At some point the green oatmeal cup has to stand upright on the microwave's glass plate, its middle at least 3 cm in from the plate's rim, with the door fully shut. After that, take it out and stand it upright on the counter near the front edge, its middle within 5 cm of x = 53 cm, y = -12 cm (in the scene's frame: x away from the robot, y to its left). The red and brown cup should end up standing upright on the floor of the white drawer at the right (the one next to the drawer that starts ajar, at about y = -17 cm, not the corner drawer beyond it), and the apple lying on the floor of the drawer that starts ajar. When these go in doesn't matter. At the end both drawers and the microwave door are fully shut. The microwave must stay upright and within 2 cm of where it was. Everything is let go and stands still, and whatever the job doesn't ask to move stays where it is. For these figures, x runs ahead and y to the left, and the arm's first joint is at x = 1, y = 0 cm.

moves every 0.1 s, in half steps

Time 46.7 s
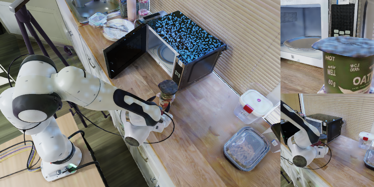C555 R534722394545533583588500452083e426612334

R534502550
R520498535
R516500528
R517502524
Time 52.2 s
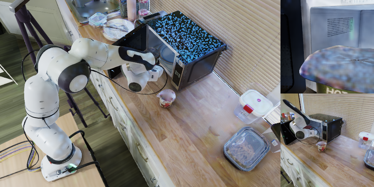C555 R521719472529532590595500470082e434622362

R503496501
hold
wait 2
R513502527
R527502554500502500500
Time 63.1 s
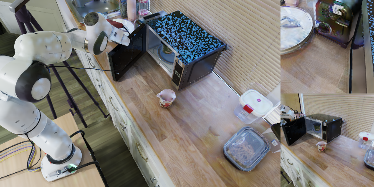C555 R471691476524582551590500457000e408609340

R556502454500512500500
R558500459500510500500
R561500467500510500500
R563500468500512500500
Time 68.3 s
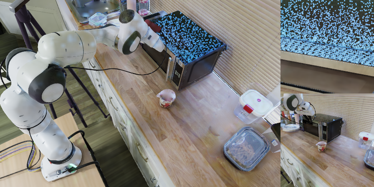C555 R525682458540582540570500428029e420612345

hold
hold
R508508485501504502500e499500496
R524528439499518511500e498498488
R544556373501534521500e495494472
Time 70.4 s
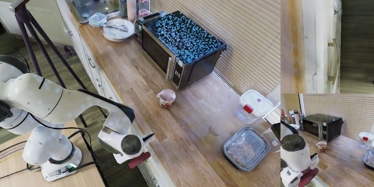C555 R497740331502595530415518451029e401608328

hold
R499530498511498490500
R497558499522496478500
R496582493528496471500
R499576496527496474500
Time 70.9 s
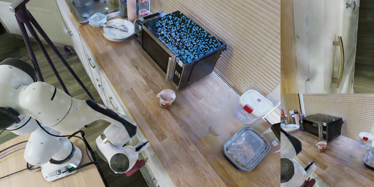C555 R496751330514588545420537453029e409609325

R506566500526498472500
R506568498526498470500
R504570501523500467500
R508566499521500463500
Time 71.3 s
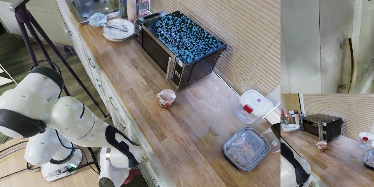C555 R496765331532574560432562461029e429613321

R509562501517502463500
R507560502515506463500
R511556509511506471500
R513548514509504478500
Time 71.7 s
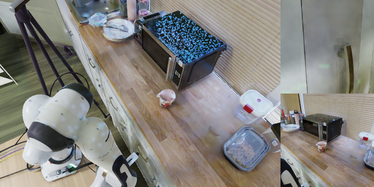C555 R498776332550557566448580471029e447623315

R518536515505500484500
R516526516502500493500
R511518515
R511512515
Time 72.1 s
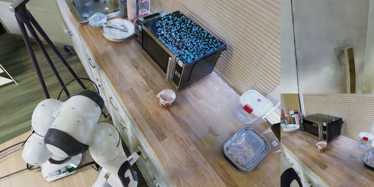C555 R501780335553553567452583472029e455629314

R508512512
R507512508
R506512506
R505510509
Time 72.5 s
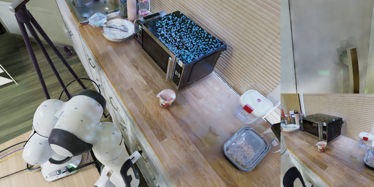C555 R503782337553553567452583472029e456630315

R506512511
R504510507
R501508502500500500494
R500504500500500500494
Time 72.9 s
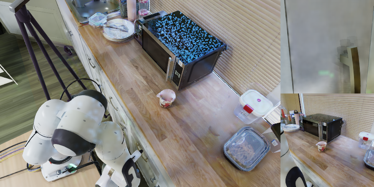C555 R504783338553553567452583472025e458631315

R497502499500500500488
R497502499498500501488
R497502499498500501489
R500498500500500500492
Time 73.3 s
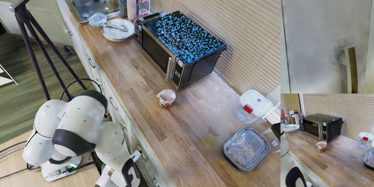C555 R503784338553553566451583472012e458632315

R503498501502500499493
R503498501502500499495
R503498501502500499495
R503498501500500500504
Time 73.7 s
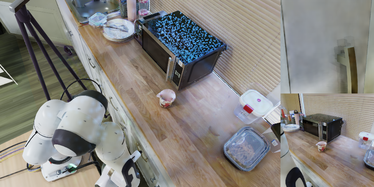C555 R503784338553553566451583472012e458632315

hold
hold
hold
R497498499500500500490
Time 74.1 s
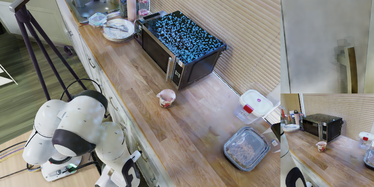C555 R503784338553553566451583472012e458632315

R495498497
R492498494
R487500494
R484500491
R482500489
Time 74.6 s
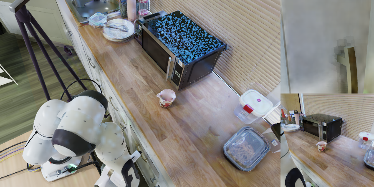C555 R502784338553553566451583472012e458632315

R479500488
R479500488
R468500481
R458500476
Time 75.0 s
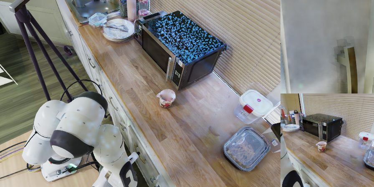C555 R499784336553553566451583473012e457631313

R448500471
R447500469
R458500474
R466500480
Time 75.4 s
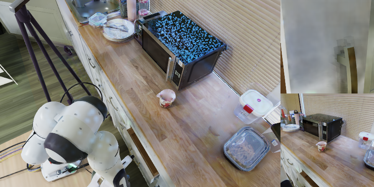C555 R491784331553553566451583473012e456631310

R479500488
R484500491
R489500493500500500516
R490500495500500500516
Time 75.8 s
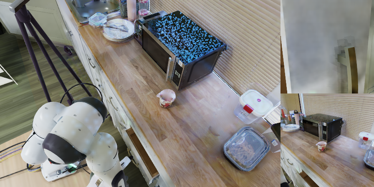C555 R490783330553552567452583473021e455631309

R490502495498500501511
R489506498
R491506497
R491506497
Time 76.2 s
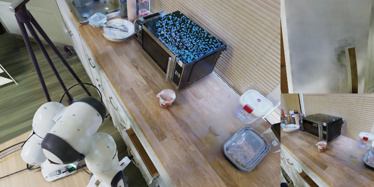C555 R489783330553553566452583472027e455631309

R484478478492502507511
R477448457486506513511
R485432456477510520523
R495442472473510526518
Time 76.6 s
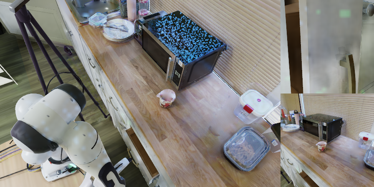C555 R486773322550566556442574466051e438618314

R513466481472508530522
R526466478474508530515
R546478474482504523507
R559490480487500519500
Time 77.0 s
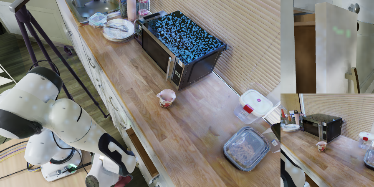C555 R494767317539582543428556458069e426612321

R567502480491500518500
R563510481489500518500
R560512484491500518500
R534538488492500513500
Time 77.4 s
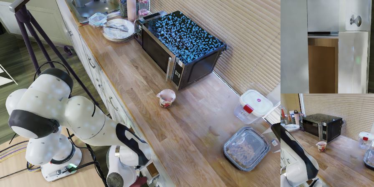C555 R505768314530588538423545455069e433614323

R511560494494500508500
R485556492496502506500
R485534486496500506500
R477508480496500506500
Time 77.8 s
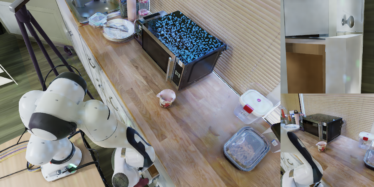C555 R505777313525590535421540454070e443619323

R462504475496500508500
R444502466493500511500
R439502462492500513500
R433500459489502516500
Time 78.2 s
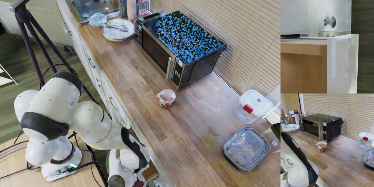C555 R496777308519593532418533453071e439617322

R431500458489500516500
R429498459489500516500
R456500475493500511500
R463500479495500510500
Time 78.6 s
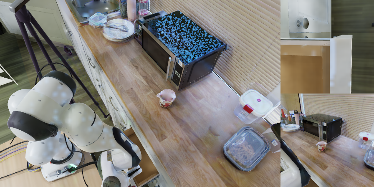C555 R485776301510596526416522451071e434615321

R468500481495500510500
R458498476493500511500
R461498477494500508500
R471500482496500506500
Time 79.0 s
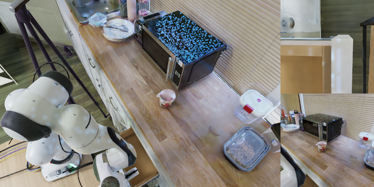C555 R479776298504597523415516450071e431614320

R479500488
R482500489497500503500
R484500489
R484500491497500505500
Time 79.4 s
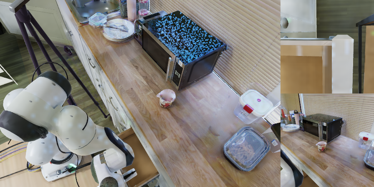C555 R476776296503597522414514450071e430613319

R484500491497500505500
R482500489497500505500
R487500492
R492500494
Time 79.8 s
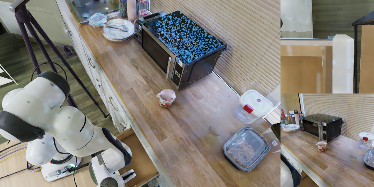C555 R474775295500598521414511450071e429613319

R495500497
R497500497
R497500497
R497500497
R497500497
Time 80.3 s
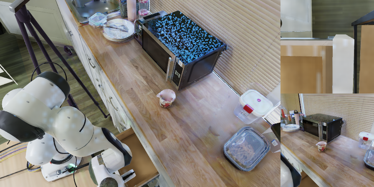C555 R474775295500598521414511450071e429613319

hold
hold
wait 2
R503454501
R505406503
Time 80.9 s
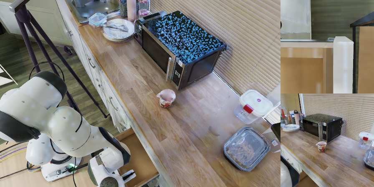C555 R475771294500598520414510450071e423612319

R523378526501490497500
R537390540503480497500
R555416549502474499507
R560422552502472499507
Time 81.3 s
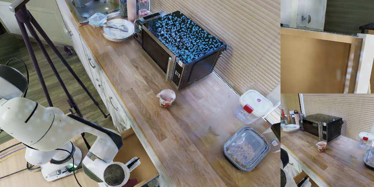C555 R483749302500598521423514437075e398608319

R558414552503472497508
R555410551503472497505
R549422545503476497505
R545434540503480497500
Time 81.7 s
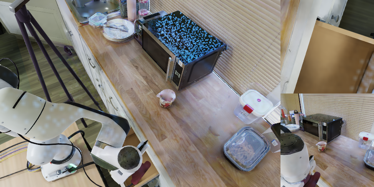C555 R494734311499597522435516426082e393609320

R523466524504488499500
R506490513
R497504503
R501502504
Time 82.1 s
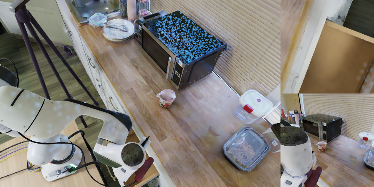C555 R496729313499597523439518423083e393609320

R504498505
R501498504
hold
hold
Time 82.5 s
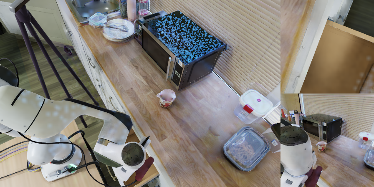C555 R496729314499597524439518423083e393609320

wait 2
R501500502e503500501
R504500505499496498500e503500501
R508500510501492497500e505500503
R511500515504490494500e509500501
R516500522506486494500e511498501
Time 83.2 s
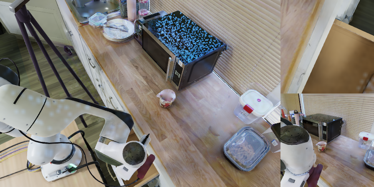C555 R498729316499597526445521419083e394608321

R519500525508482491500e513498502
R523500530507480489500e516498503
R525500532508478487500e516498503
R527500537508474487500e516498503
